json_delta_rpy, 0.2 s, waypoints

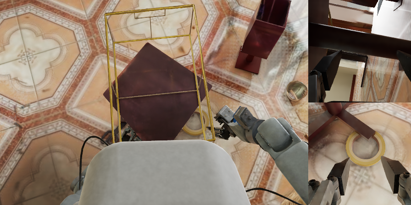R 417 -204 134, 40 44 -81, 76 -65 3, 46. L 411 25 184, 78 -62 0, -12 -15 -98, 76. Camera 11 9 1354, 37 -1 -93, -2 -100 0

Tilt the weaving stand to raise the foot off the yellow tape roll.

{"right": {"position": {"x": 1.9, "y": 39.3, "z": -56.8}, "rotation": {"roll": -0.8, "pitch": 2.2, "yaw": 6.5}}, "left": {"position": {"x": 4.5, "y": -114.9, "z": 15.1}, "rotation": {"roll": 3.7, "pitch": -10.0, "yaw": -2.8}}}
